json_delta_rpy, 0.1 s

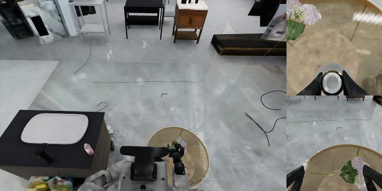R 442 -231 290, 94 2 -35, 2 -100 -2, 89. L 402 -166 88, 8 -79 -61, -99 -11 1, 30. Camera -64 -2 1464, 66 2 -75, 4 -100 0

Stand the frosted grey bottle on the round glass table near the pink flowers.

{"left": {"position": {"x": -0.7, "y": 0.6, "z": -0.1}, "grip": 0.60}}
